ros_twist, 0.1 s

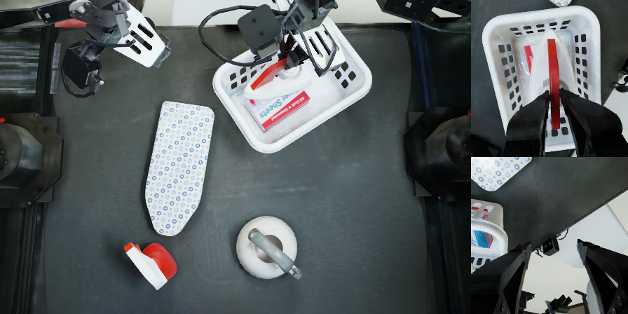R -172 -140 188, -19 18 -96, -69 -73 0, 50. L -127 91 204, 11 -24 -96, -89 -45 1, 10. Camera 146 5 773, -19 0 -98, 1 100 -1

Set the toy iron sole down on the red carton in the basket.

right_twist: {linear: {x: 0.000, y: 0.000, z: 0.000}, angular: {x: 0.00, y: 0.00, z: 0.00}}
right_gripper: {position: 0.050}
left_twist: {linear: {x: 0.005, y: 0.001, z: -0.036}, angular: {x: 0.04, y: -0.04, z: 0.15}}
left_gripper: {position: 0.000}
